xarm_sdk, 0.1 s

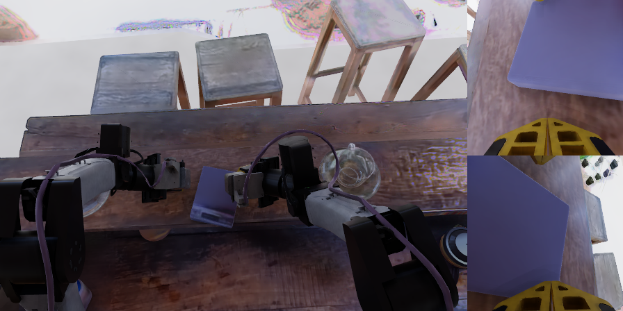R 433 31 177, 36 73 -58, 77 13 63, 0. L 415 164 165, 30 -71 -63, -95 -13 -30, 0. Camera 54 11 956, 48 5 -87, 10 -100 0
right.set_servo_cartesian([432.6, 30.6, 177.0, 132.8, -31.2, 128.5])
right.set_gripper_position(0)
left.set_servo_cartesian([414.6, 163.8, 165.1, -154.7, -45.5, -100.8])
left.set_gripper_position(0)

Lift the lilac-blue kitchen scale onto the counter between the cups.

right.set_servo_cartesian([435.4, 18.7, 165.7, 135.5, -29.4, 124.4])
left.set_servo_cartesian([414.3, 163.7, 163.2, -154.9, -45.6, -100.6])
